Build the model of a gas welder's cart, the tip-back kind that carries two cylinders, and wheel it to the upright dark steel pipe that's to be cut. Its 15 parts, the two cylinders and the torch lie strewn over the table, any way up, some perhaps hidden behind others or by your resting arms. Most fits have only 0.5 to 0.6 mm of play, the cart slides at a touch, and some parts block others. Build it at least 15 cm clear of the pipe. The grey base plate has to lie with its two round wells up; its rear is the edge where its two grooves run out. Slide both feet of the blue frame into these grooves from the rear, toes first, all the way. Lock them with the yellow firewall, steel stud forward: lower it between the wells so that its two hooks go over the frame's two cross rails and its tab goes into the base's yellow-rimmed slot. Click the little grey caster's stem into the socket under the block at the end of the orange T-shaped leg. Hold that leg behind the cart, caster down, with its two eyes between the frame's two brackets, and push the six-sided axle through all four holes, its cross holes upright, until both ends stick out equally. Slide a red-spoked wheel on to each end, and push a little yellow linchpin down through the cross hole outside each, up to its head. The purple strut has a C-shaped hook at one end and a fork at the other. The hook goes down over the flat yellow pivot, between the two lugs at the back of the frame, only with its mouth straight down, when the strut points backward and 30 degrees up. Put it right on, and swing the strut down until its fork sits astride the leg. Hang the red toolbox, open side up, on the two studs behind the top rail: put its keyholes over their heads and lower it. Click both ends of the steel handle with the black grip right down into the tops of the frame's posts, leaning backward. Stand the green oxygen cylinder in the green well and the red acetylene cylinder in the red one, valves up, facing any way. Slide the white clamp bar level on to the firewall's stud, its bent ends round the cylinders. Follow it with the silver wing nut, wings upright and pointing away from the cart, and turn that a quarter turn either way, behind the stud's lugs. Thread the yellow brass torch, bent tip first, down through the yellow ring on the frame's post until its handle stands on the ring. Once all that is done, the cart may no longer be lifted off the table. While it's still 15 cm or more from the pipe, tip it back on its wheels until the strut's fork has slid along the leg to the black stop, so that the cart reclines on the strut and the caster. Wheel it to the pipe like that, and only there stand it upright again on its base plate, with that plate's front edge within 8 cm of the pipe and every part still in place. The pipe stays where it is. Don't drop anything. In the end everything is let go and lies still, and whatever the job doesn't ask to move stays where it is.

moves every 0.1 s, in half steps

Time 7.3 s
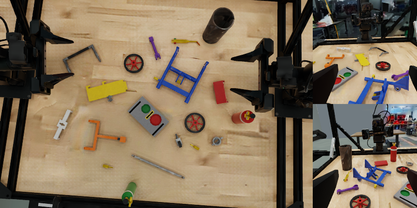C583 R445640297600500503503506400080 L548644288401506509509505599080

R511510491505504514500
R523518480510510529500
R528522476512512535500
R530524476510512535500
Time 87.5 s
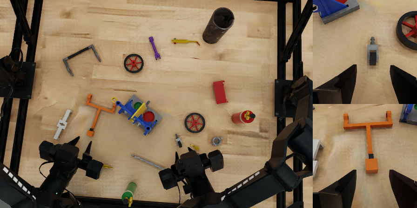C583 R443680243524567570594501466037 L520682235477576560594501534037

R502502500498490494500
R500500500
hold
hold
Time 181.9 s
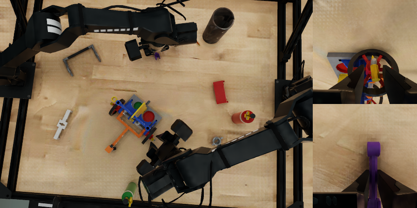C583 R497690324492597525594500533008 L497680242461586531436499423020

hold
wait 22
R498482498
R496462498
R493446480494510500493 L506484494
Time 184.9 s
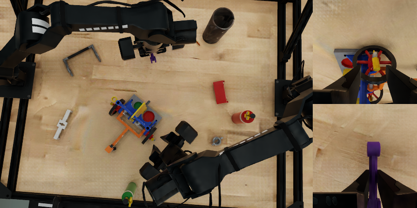C583 R494676317493598519597503523008 L500675241461587531435499424027

R486448447490522501493 L543484515495512492511
R484450445490522499493 L550496525493514488500
R484452445490522499493 L556504534491518487500
R484452445490522497493 L561512540491520487500
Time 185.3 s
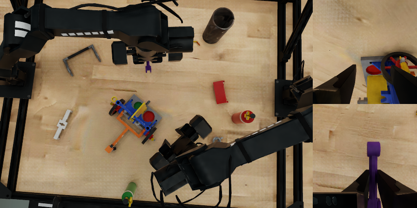C583 R493666306497599513600502508008 L510673246471591531428501431038

R492472464494512498493 L536506524495512492500
R490474465494512498493 L536506526495512492500
R485468453492518497493 L546506533493516488500
R480458439490522497493 L557508542491520485500
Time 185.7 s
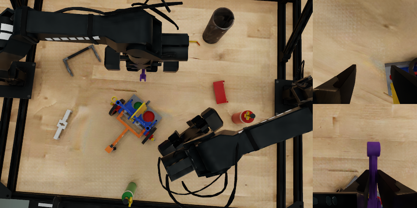C583 R490658296500600507600500494008 L520675253483594529420504441038

R478460435490524497493 L555506540491520485500
R478462437490522499493 L551506541493522486500
R476464437490522499493 L551506539493522486500
R485478463492514499493 L532504524495512490500
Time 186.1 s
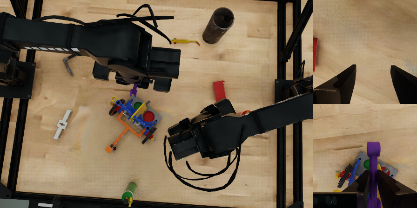C583 R486651284502600500598498480008 L530675261496596526412509453038

R485482461492514499493 L530502524495512490500
R479480449492518499493 L538502529495516486500
R471474434490524499493 L543502537493518484500
R471480432488524501493 L540502535493520482500
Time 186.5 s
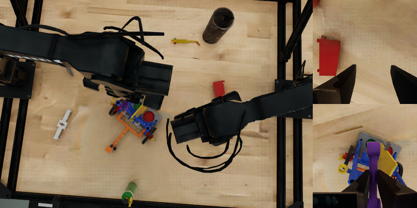C583 R482647273502600493594496467008 L537676267507597522409515462038

R469486432488524501493 L536500536493520482500
R472488436490524501493 L532500534495518484500
R472498436490526505493 L528500532493518482500
R471506434490526507493 L526498532493520482500
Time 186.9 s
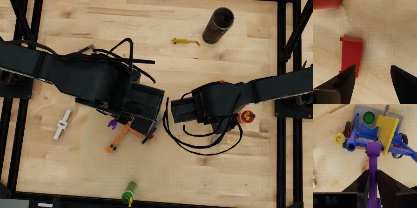C583 R476646261499599486588495452008 L543676274521596516407525473038

R474510442490522507493 L522498529493520484500
R478526447493522509493 L520498529493518484500
R485540455495522510493 L518500531491518483500
R487544461495520512493 L514502527493518484500
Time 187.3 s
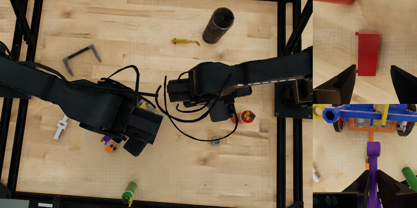C583 R472652250490598482580497440008 L547675280534594507408535484038

R492524476496512506493 L507502516497510490500
R506520500498506504493 L504510504
R515522511500504504493 L506516502
R515524511500504504493 L508518501
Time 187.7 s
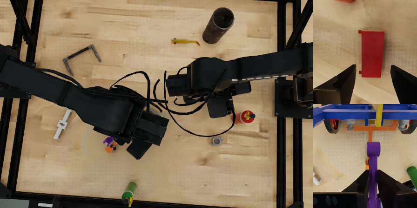C583 R474657250486597481577499436008 L549678281537593506408537487038

R511520507 L506514502
R506512506500502502493 L502510500
R507508508
R507502508
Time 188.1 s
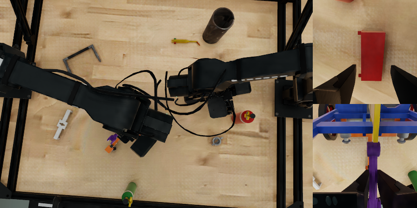C583 R476659251485597482576500435008 L549679281537593506408537487038

R507502508
R507502508
R507502508
R506504506
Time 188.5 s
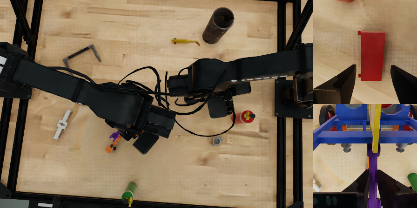C583 R477659253484597481576500435008 L549679281537593506408537487038

R506504506
R504502504
hold
hold
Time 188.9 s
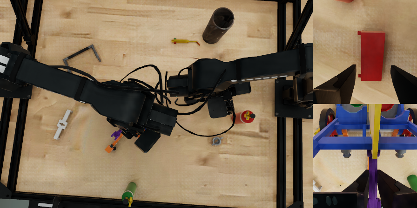C583 R478660253484597481576500435008 L549679281537593506408537487038

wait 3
R500504502
R500508502500502502493
R500510502
R500508500
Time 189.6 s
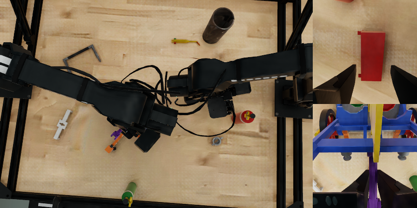C583 R477661253483597482576501434008 L549679281537593506408537487038

R500512500
R500510500
R500510500
R500510500
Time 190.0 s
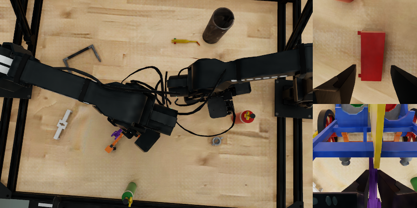C583 R477663254483597482576501435008 L549679281537593506408537487038

R500512502
R500508500
hold
hold
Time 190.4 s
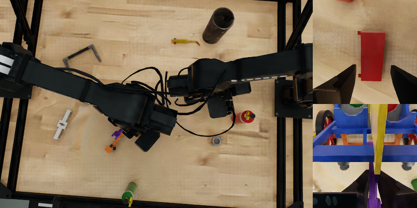C583 R477664254483597482576501435008 L549679281537593506408537487038

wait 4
R500504500511500489493
R500508498523498478493
R500510498530498472493
R500510500530498474493
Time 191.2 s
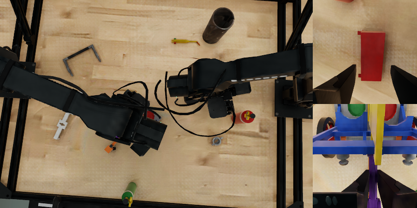C583 R477665253495600494576500435008 L549679281537593506408537487038

R500506500519500485493
R500506500517498485493
R502506500523498478493
R500506500519500483493
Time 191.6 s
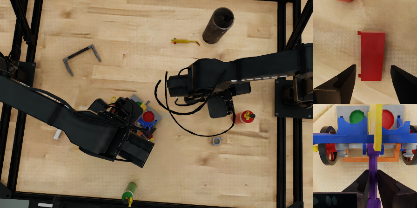C583 R477667253510599512576500435008 L549679281537593506408537487038

R502506500519500483493
R502506502523498480493
R500506500519498485493
R502504500519498483493
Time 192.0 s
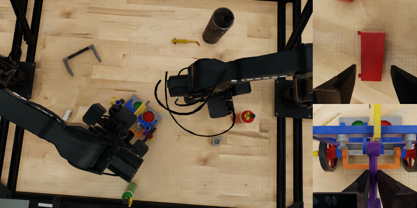C583 R477668253520595524576501435008 L549679281537593506408537487038

R502506504523498478493
R500506502519500485493
R502504502517500483493
R504504502523498478493
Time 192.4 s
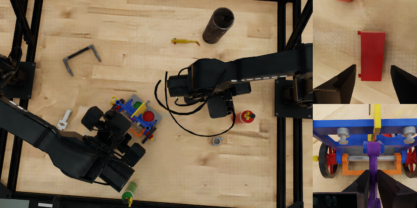C583 R477669253530588536576501434008 L549679281537593506408537487038

R502506500519500485493
R502504502517498485493
R504504504523498478493
R502504500519500483493
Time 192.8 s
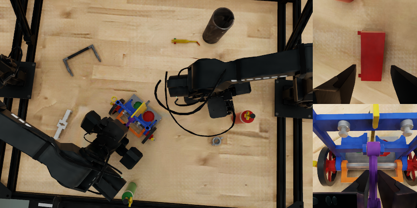C583 R477670254543575550576500435008 L549679281537593506408537487038

R502504502519500483493
R504504504525500478493
R502504502519500485493
R502502504519498483493
